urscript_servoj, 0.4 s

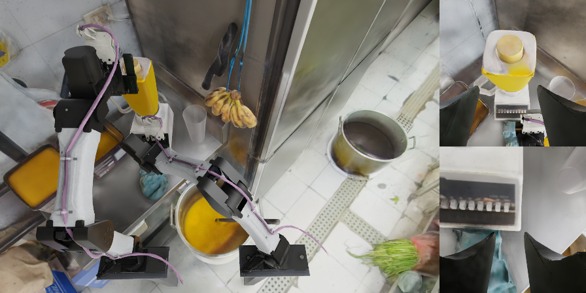R joints 57 129 105 -31 41 40, 374 164 96, 79 -1 -62, 3 -100 5, 37. L joints -1 85 108 -42 -1 0, 420 224 431, 95 -1 -33, -1 -100 -1, 77. Camera -130 -43 963, 51 -1 -86, -2 -100 0
servoj([0.9903, 2.2501, 1.8250, -0.5399, 0.7226, 0.7021]) # right
rq_move(145) # right
servoj([-0.0209, 1.4899, 1.8798, -0.7253, -0.0098, 0.0070]) # left
rq_move(28) # left

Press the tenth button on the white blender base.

servoj([1.0412, 2.1528, 1.7849, -0.5834, 0.7679, 0.7515]) # right
rq_move(108) # right
rq_move(29) # left
